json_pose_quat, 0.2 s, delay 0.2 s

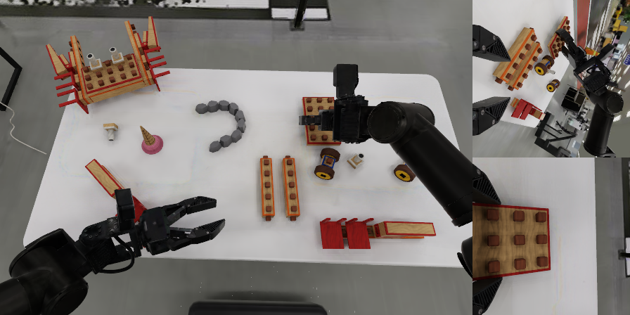R 643 -156 18, 50 0 -87, 2 -100 1, 95. L 338 131 118, 33 -91 -24, -85 -40 35, 51. Camera 213 86 740, 39 1 -92, 2 -100 0
{"right": {"position": [0.643, -0.156, 0.018], "rotation": [0.001, 0.966, 0.008, 0.258], "gripper": 0.095}, "left": {"position": [0.338, 0.131, 0.118], "rotation": [0.442, 0.715, -0.326, 0.432], "gripper": 0.051}}

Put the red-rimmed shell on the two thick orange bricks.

{"right": {"position": [0.631, -0.144, 0.064], "rotation": [-0.001, 0.965, 0.007, 0.262], "gripper": 0.055}, "left": {"position": [0.378, 0.171, 0.119], "rotation": [0.438, 0.716, -0.327, 0.435]}}
